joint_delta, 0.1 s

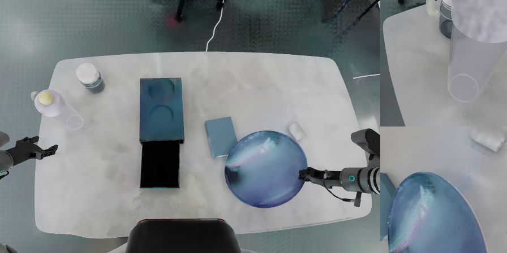R joints -12 43 -86 -103 -73 -77 205, 206 -381 171, 12 27 -96, -40 -87 -29, 7. L joints -3 -103 44 90 127 97 -126, 322 410 90, 50 -24 -83, -41 -91 2, 64. Camera 150 0 853, 29 -7 -95, -1 -100 7

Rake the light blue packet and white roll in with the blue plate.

R410557526519517527435493
